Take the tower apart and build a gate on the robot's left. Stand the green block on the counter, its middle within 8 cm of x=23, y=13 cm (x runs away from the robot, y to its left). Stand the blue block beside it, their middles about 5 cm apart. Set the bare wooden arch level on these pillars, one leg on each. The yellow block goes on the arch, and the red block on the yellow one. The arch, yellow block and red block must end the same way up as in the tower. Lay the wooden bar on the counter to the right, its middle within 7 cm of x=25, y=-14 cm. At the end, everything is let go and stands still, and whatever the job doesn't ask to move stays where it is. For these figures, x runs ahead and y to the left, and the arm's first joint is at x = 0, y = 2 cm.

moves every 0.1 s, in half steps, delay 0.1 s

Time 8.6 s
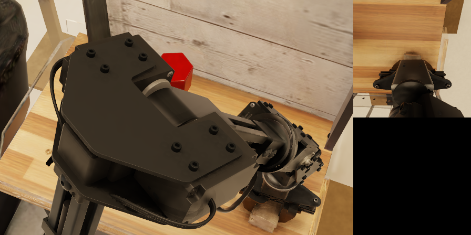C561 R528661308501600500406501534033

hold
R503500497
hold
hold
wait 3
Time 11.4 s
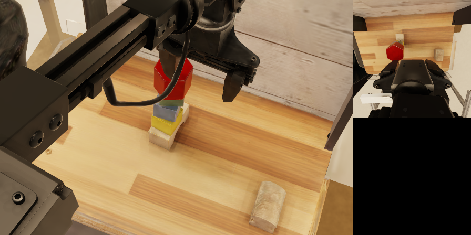C561 R506619327498600501409498541055

R473494525499502498500
R471494527
R480498517
R488504511500502500500
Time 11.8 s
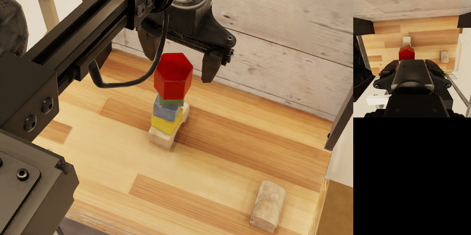C561 R502618331499600501409498542055

R493510508
R493512508
R491512510499502498500
R494512506
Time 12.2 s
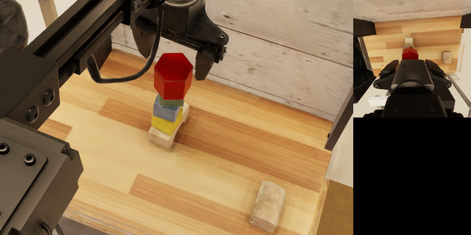C561 R500620333499600501410498543055

R498514506
R499512502500502500500
R500508500
hold
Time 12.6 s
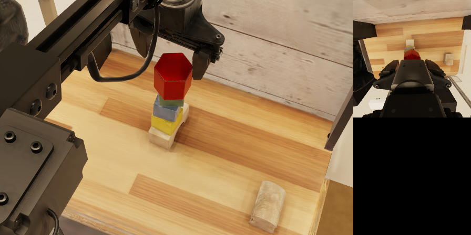C561 R500621334499600502410499543055

hold
hold
R499514502
R498526501
R498526499498498499500
